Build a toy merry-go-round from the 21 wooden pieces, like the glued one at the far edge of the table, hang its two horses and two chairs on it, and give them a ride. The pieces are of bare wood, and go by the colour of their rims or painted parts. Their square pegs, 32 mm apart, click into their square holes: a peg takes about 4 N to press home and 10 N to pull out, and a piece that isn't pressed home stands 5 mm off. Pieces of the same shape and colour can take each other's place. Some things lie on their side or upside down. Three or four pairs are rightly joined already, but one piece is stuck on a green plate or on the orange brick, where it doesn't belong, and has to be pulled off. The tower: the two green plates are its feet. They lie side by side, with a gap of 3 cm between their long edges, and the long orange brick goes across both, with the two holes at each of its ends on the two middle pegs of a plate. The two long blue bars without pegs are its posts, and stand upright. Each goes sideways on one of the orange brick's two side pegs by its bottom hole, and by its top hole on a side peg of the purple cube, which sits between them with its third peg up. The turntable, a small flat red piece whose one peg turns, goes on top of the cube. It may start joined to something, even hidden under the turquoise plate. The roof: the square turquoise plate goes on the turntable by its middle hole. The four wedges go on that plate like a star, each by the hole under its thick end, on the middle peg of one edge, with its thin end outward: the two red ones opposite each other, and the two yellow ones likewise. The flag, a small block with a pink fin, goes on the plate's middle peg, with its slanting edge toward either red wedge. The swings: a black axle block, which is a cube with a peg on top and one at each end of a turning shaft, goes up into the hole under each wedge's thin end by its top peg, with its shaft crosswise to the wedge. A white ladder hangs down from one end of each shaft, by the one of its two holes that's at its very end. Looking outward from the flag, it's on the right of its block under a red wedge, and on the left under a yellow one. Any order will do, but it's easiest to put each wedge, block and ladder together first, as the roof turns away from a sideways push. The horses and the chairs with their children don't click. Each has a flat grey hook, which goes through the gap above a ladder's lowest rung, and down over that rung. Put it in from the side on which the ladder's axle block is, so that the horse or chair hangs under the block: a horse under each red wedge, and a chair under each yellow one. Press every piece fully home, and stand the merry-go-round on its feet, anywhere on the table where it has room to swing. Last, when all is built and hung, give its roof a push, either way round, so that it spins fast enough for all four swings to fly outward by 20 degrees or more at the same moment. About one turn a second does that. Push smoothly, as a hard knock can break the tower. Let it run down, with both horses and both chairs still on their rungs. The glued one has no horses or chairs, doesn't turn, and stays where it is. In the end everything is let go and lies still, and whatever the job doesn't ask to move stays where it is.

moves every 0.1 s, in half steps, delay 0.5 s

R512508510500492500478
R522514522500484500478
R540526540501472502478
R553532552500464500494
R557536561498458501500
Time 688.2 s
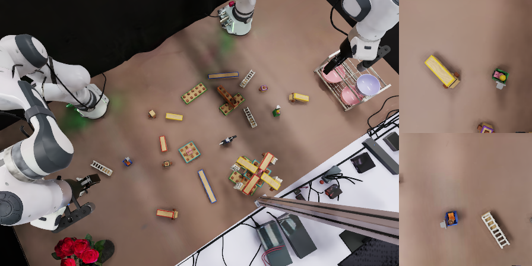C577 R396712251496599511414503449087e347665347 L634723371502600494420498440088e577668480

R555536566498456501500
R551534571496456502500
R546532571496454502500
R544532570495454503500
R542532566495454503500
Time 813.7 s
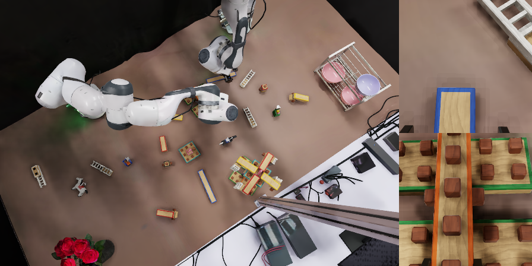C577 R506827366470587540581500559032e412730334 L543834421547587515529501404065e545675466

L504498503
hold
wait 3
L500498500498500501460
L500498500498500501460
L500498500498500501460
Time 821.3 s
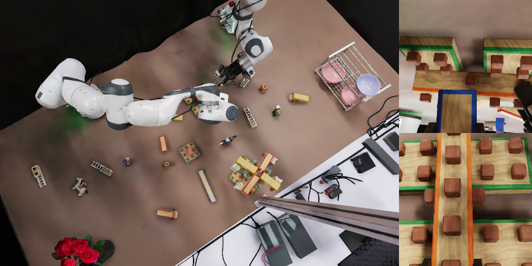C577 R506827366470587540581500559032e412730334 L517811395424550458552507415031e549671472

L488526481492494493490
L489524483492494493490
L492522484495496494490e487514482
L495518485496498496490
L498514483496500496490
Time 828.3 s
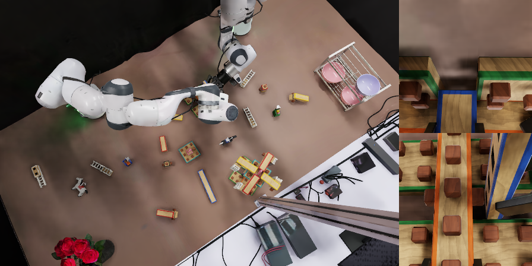C577 R506827366470587540581501559032e412730334 L504823385429550450558501419031e534681463

hold
hold
L501500497
L500500496
L498500496
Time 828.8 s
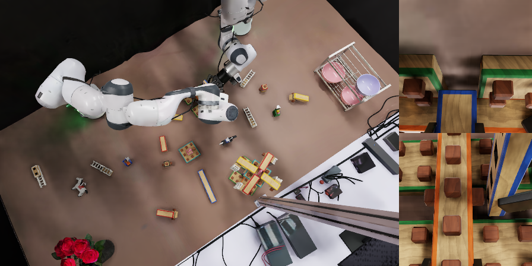C577 R506827366470587540581501559032e412730334 L504823386429550450558501419031e534681463

L497500495
L497500495
L495500494
L495500494
L495500494
L494500492
L494500492
L495500494
L496502496
L496504497
L497504499
L498504501
L498506501
L498506501
L498506501
L498504501
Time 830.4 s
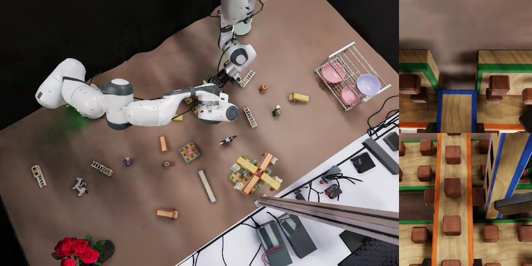C577 R506827366470587540581501559032e412730334 L503822385429550450558501419031e534681463

L498504501
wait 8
L499504498
L499504498
hold
hold
hold
L499502498
L496502497
L496502497
L494502496
L493502495
L493502495
L493502495
L493502495
L493502495
L493502495
L493502495
L493502495
L493502495
L497502499
L503502501
L508502507
L514502511
L521502514
L524502517
L525502519
L519496515500502500490
L512490510
L505488506
L502488504
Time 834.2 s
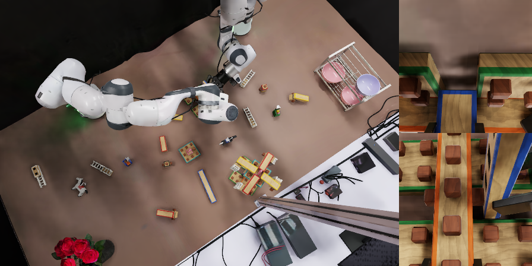C577 R506827366470587540581501559032e412730334 L503823385430550450558501419031e534681463

L501488502
L497488499
L497488499
L496488500
L496490502
L498490501
L498490501
L499492503
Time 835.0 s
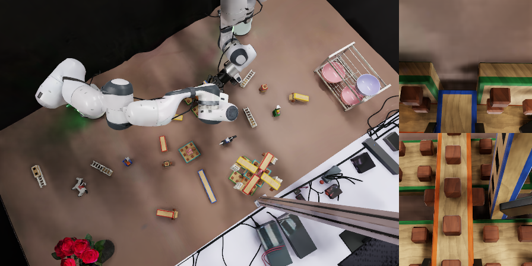C577 R506827366470587540581501559032e412730334 L504824386430551450559501419031e534681463

L499492503
L499492503
L499492503
L499492503
L499492503
L502492504
L504494503
L504496503
L505498502
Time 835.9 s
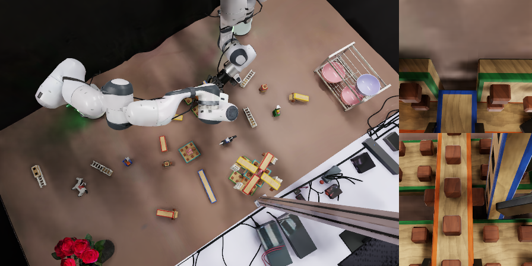C577 R506827366470587540581501559032e412730334 L504824385430551450558501419031e534681463

L504500504
L504500504
L503500505
hold
hold
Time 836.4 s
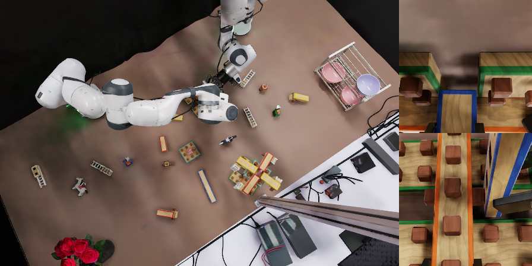C577 R506827366470587540581501559032e412730334 L503823385429551451557500418031e534681463

hold
hold
hold
hold
L501502497
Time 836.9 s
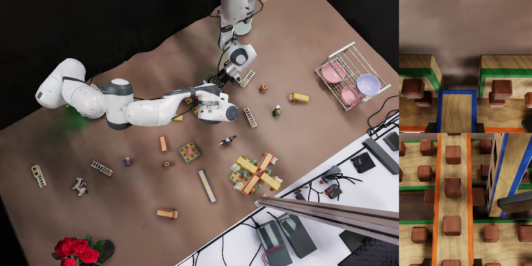C577 R506827366470587540581501559032e412730334 L504823386429551451557501418031e534681463

L500502496
L500502496
L497502495
L497502495
L496502493
L496502493
L496502491
L496502491
L494502492
L494502492
L494502492
L494502492
L496504496
L496506497
L498506501
L496506502
L496506502
L498506501
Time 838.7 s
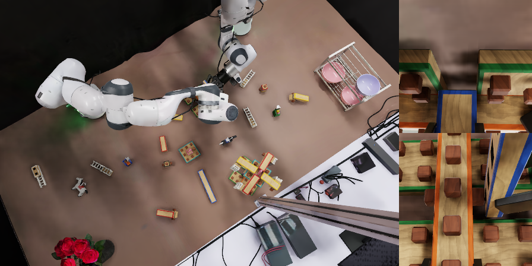C577 R506827366470587540581501559032e412730334 L503822385429550450558501418031e534680463

L497506499
L499504498
L499504498
L499504498
L499504498
L499504498
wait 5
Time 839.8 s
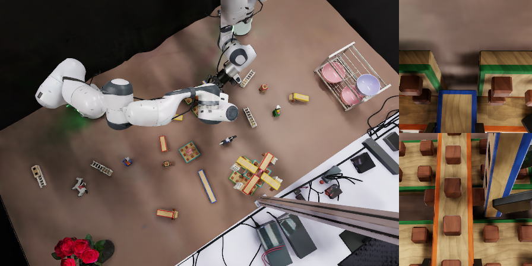C577 R505827366470587540581501559032e412730334 L503823385429551451557501418031e534681463

L500500500
hold
L499500498
L496500497
L496500497
L496500496
L496500496
L496500496
L496500496
L496500496
L496500497
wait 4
L499500498
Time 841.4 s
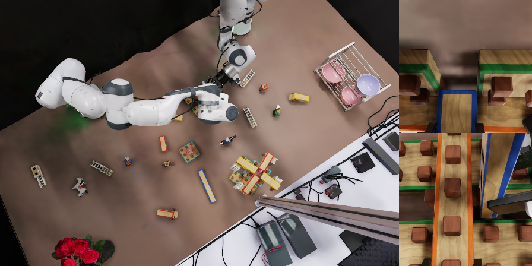C577 R505827366470587540581501559032e412730334 L502823384429551451557501418031e534681463

L496500497498502501490
R499500503503504501490 L492500493
R502500504502506499490 L487500491497502504490
R505500506502506499490 L482500487
R509500509502508499490 L476500483496502504490
R513500512502508499490 L472500480496502504490
R513500513502508499490 L471500479496502504490
R516500514502508499490 L475500481
R516500514502508499490 L475500481
R516500514502508499490 L475500481
R516500514502508499490 L475500481
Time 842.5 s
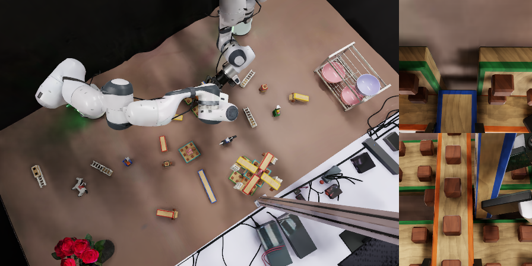C577 R505827366470587540581501559032e412730334 L501823384429550451558501418031e533681463

R516500514502508499490 L476500483
R516500514502508499490 L476500483
R513500512502504499490 L482500487
R509500509 L488500490498502501490
R506500508502502499490 L493500495
R504500507502500499490 L496500497
R502500504 L503500501500502500490
R499500503 L507500505
R496500500 L510500506501502497490
L510500506
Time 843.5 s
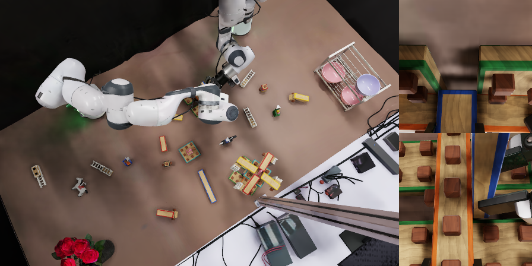C577 R505827366470587540581501559032e412730334 L501823383429550450558501418031e533682462

L510500506
L510500506
L510500506
L510500506
L510500506
L510500506
L510500506
R496500500 L510500506
R496500500 L510500506
R496500500 L510500506
R496500500 L510500506
R498500501 L504500503
R500500500 L500500500500498500490
R500500500500500500516 L500500500500498500518
R500500500500500500516 L500500500500498500518
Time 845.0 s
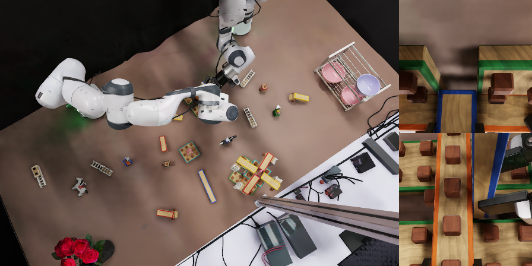C577 R505827366470587540581501559032e412731334 L501823383429550451557501418031e533682462

R500500500500500500516 L500500500500498500518
R500500500500500500512 L497498499501500502510
R503494496 L495494498
R503492496 L494494496
R503492496 L494494496
R503492496 L494494496
R503492496 L494494496
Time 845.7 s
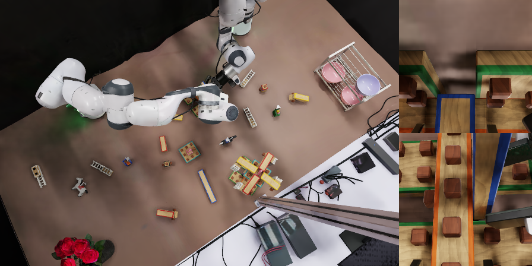C577 R505828367469586540581501559048e412731334 L502824383429551451557500418049e533682462

R503492496 L494494496
R503492496 L495496498
R503492496 L496498497
R503492496
R503492496 L511492508
R503492496 L524484517
R503492496 L540474527
R503492496 L554462536
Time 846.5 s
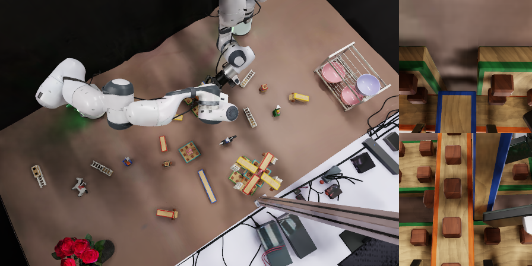C577 R505828367469586540581501559048e412731334 L501823383429550451557501418049e533682462

R503492496 L561452541499498498500
R503494496 L562446543499500498500
R503494496 L565448541499504494500
R501494497 L572454538502506490500
R504478491 L578460530504506489500
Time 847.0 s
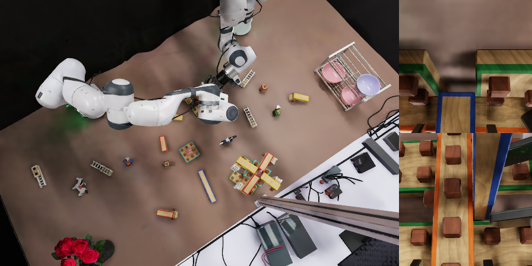C577 R505828367469586540581501559048e412731334 L503823384428551452556501417049e534681463

R510462484 L581464524504504489500
R513446478 L586470520503504487517
R514434475 L591476517504506487517
R513434480495498498500 L596480517504506487516
R510440488490498494500 L598482513504506487500
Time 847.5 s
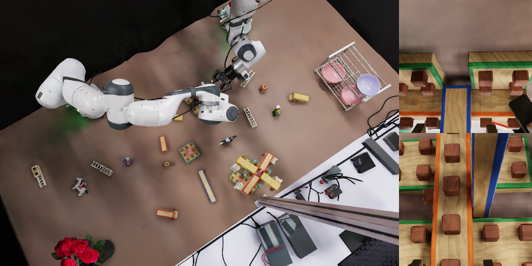C577 R505828366470586540581501559048e412731334 L513817389428553455553501415049e542675467

R504442494484498490500 L599484511504508485500
R498444496479496488500 L598486509504508485500
R490438494470498486500 L598486504504508485500
R484430490465500484500 L598488500504508485500
R477418489461502479500 L598490500504508485500
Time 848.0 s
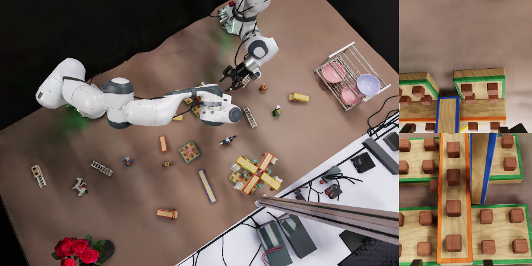C577 R509819361472588539581500558048e412729335 L531814393430561462547500412066e551671472

R472408489454502476500 L596490499504508485500e532496506
R466430490464502482500 L568492497501504488500e526496507
R460428491462502483500 L567492496502504490500
R462426490461502479500 L568494497501506488500
R470446488467502483500 L552494496500506491500
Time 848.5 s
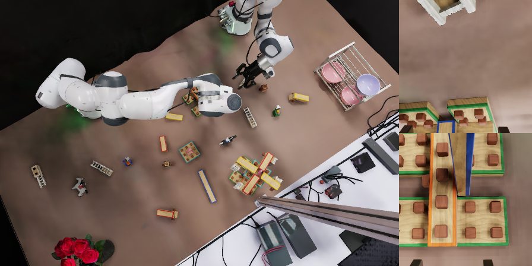C577 R514808361482594528581498559048e409718336 L549813396434569470541500409066e557670474

R468436494466502481500 L564494495502506490500
R469428496462504479500 L575496498504508489500
R472444494470504481500 L561498496503506492500
R468436503467504479500 L570500496504506491500
R465428506462504477500 L575504498505508488500
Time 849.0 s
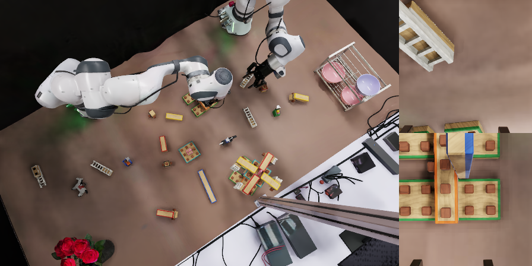C577 R514793361496600507580499560048e401699339 L564813397438575476536500407066e561670473

R470444504468504480500 L562508498506506490500
R462438519464504478500 L568508497506508490500
R460434527461502475500 L571508498506508490500
R465450520467502479500 L559508497504508491500
R456456533466504477500 L568508497506508490500
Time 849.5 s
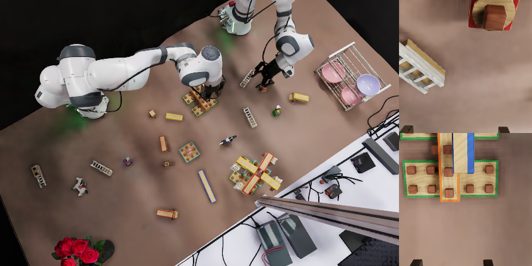C577 R513781363509599490580499560048e392687345 L575811398442578479532499405066e563670473

R453460541462504474500 L573508499505510488500
R448472553460504469500 L576508500505510488500e505518466
R443480564457502468500 L572506497504510489500e508518467
R441496565457502468500 L556506496503508492500
R440508559457504468500 L540506496502508495500
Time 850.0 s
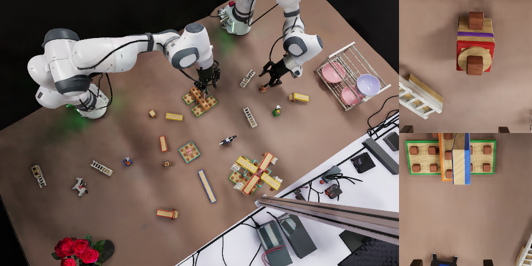C577 R510771368521594473580500560048e385679352 L585811399445582483529500404066e564671470

R449522546457504468500 L521508494501508497500
R458534537460504469500 L512508492501508497500
R469544527463502471500 L505508493499506498500
R479558524466502472500 L503508492499506498500
R487568520470502475500 L503506492
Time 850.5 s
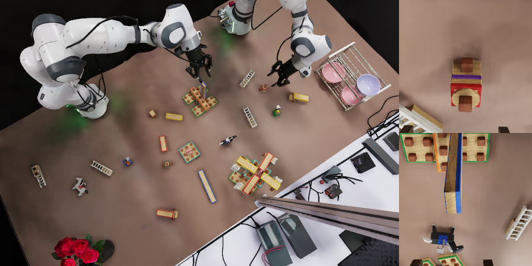C577 R503767381535581453580500560048e378673362 L597811400450586487526501403066e565673467

R494576519470502477500 L503506492
R502560513480502483500 L504506494
R503556510481502485500 L504506496
R506546508483502484500 L504504498
R510538506483502484500
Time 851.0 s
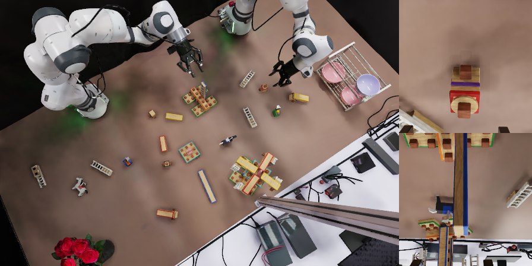C577 R494773391549556433580501560048e380675370 L600811400451586489525502403066e565674466

R509538509485502483500
R509536509487502487500 L498498496
R511532508489502487500 L496496497
R511528508490500489500 L496496497
R512520505493500490500 L496498497
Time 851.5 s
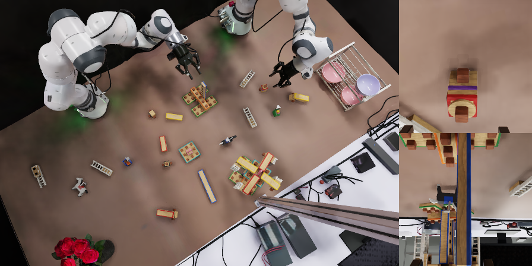C577 R492782392553543427580502559048e389681374 L600812399451587490522501403066e565674464

R509520504493500490500 L496498497
R509520504493502490500 L496498497
R507518505493502490500 L496498497
R508516507494500492500 L496498497
R510512506496500493500 L497498499
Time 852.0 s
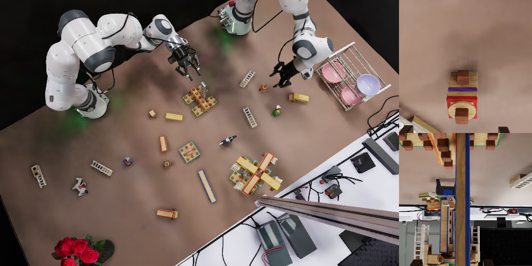C577 R491788394556533424581502559048e395687378 L600813399451587490522502402066e565675464

R509510504497500495500
R510506502
R508504503
R506506504
R504506503
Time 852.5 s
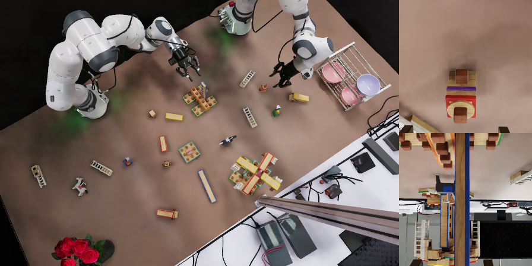C577 R491790394556528422581502559048e397689380 L600813399451587490523501403066e565675464

R501506502
hold
hold
hold
R500496500
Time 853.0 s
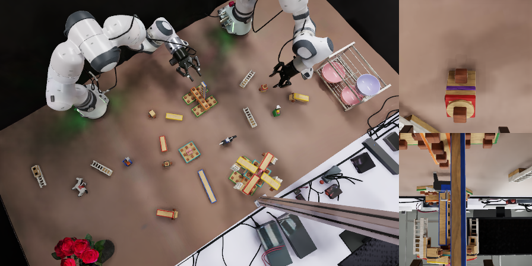C577 R492791394557527422581501559048e398691380 L600812399451587490523501403066e565675464

hold
hold
hold
hold
hold
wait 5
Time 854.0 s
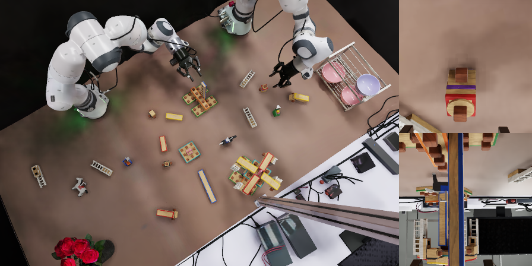C577 R493792394557526422581500559048e399692381 L600812399451586489523501403066e565675464

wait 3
R504508491 L496516497
R510518484 L492530497
R519528470 L484550495
R526540462 L479566495
R532546457 L481578494
R532548457505498502500 L487580496504502496500
R526542467 L496566497506502495500
R526538471 L504554498504500496500
R522532478 L506542495
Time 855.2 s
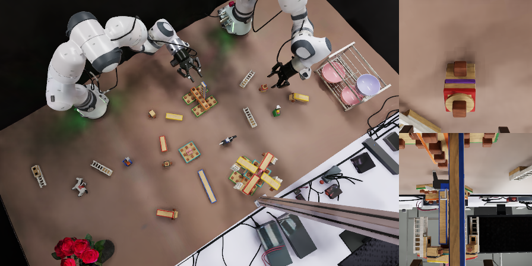C577 R494792392557525422581501559048e399692380 L597814398449585488523499403066e564675463

R521532480 L507534492
R518530487 L510528493
R518530487 L510528493
R518530487 L511528495
R519530488 L511530495
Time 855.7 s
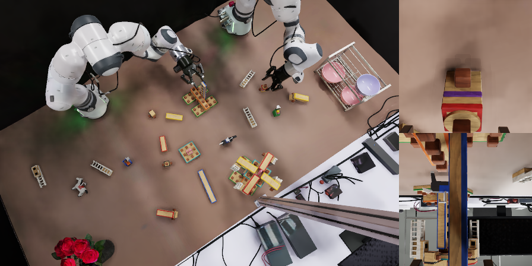C577 R498795385557525422580501559048e400693378 L592823398450586489523500403066e562679458

R519532488 L511530495
R519532488 L511530495
R518532491 L512528496
R516530492 L513526496
R515528495 L513524496
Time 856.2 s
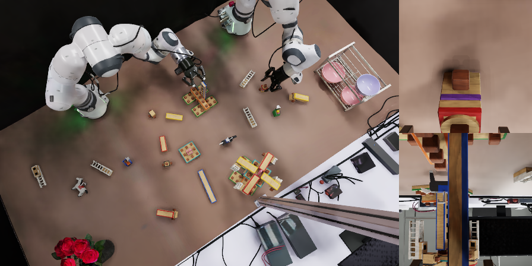C577 R500796383557525422580501560048e401693377 L591824398450586488523500403066e561679457

R512528496 L515522495
R513526498 L515522495
R511526499 L513520496
R511526499 L509516496
R510524497 L504510496
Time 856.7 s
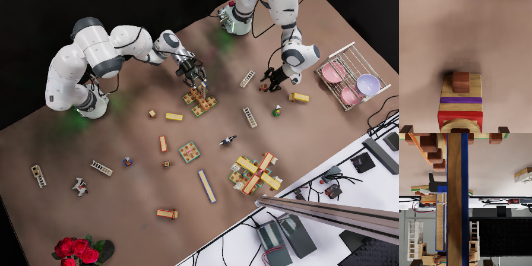C577 R501796381557525422580501560048e401694376 L590826398450586488523500403066e561680456

R507518496
R504510500 L499496498
L498492501
R498496505 L498492501
R497494504 L496492502
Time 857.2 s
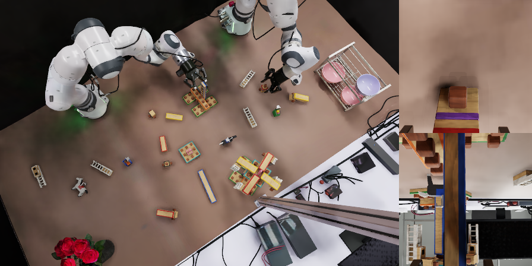C577 R502798381558526422580501560048e402695376 L592828397451586489523501403066e561682454

R496494504 L496492502
R496494502 L496492502
R496494502 L496492502
R496494500 L496492502
R496494497 L496492502
